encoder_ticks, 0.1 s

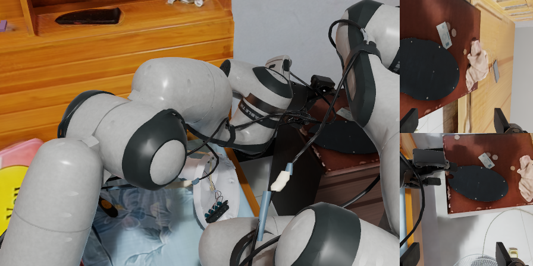R joints -18 -52 -33 -140 -21 114 -29, 222 -559 328, 32 -18 -93, -21 -97 11, 89. L joints -51 39 -14 -85 -77 159 10, 382 -572 158, -3 -86 -51, -2 -50 86, 89. Camera -353 52 915, 69 -25 -68, -34 -94 0
1844,1456,1671,456,1804,3343,1718,89,1469,2488,1890,1086,1170,3855,2158,89

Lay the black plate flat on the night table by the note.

1844,1456,1671,456,1804,3343,1718,89,1461,2491,1899,1090,1180,3848,2146,89
